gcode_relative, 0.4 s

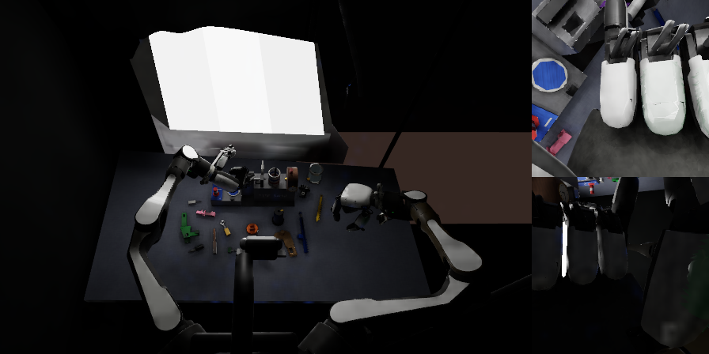R 350 -275 174, -51 50 -70, -70 -71 1, 30, tips 30 101 69, 32 45 75, 19 75 5, 35 73 -7, 50 72 -24. L 595 65 164, 73 -32 -61, -64 -63 -43, 90, tips 34 -136 65, 37 -20 72, 19 -76 8, 34 -73 -5, 46 -74 -24. Camera -130 -3 1137, 57 -1 -82, 0 -100 2

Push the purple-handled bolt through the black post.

T1 G91 G1 X0.0 Y0.0 Z0.0 A0.0 B0.0 C0.0 S28.1
T2 G91 G1 X-2.9 Y6.3 Z-0.6 A-0.9 B1.1 C-2.1 S94.1
